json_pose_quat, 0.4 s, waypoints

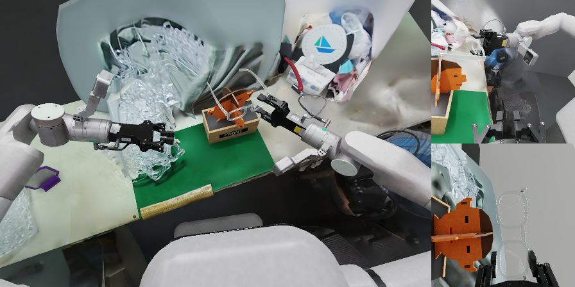R 436 -157 279, 71 70 -6, 10 -1 99, 46. L 365 101 305, -14 -96 -25, -91 3 42, 16. Camera 119 20 844, 37 -5 -93, -15 -99 0
{"right": {"position": [0.436, -0.157, 0.279], "rotation": [0.238, 0.308, 0.661, 0.641], "gripper": 0.046}, "left": {"position": [0.365, 0.101, 0.305], "rotation": [0.541, 0.635, -0.470, 0.288], "gripper": 0.016}}

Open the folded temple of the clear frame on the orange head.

{"right": {"position": [0.450, -0.153, 0.261], "rotation": [0.260, 0.292, 0.659, 0.643], "gripper": 0.000}, "left": {"rotation": [0.541, 0.636, -0.470, 0.288]}}
